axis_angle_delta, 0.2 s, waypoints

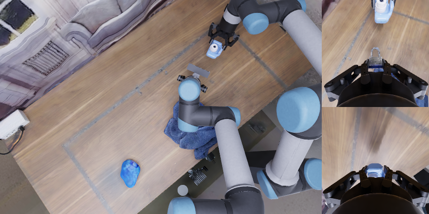R 660 -358 133, -13 32 -94, -93 -37 0, 53. L 597 -154 114, 18 -38 -91, -91 -42 0, 40. Camera 433 177 1176, 15 -13 -98, -64 -77 0

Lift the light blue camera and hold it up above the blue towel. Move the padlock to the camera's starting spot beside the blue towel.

right position: 0.0 -0.3 -0.1; rotation: -0.20 0.70 -0.68 0.1; gripper: 1.3
left position: -1.0 -6.6 -5.7; rotation: 0.07 0.09 -0.99 3.3; gripper: 0.0
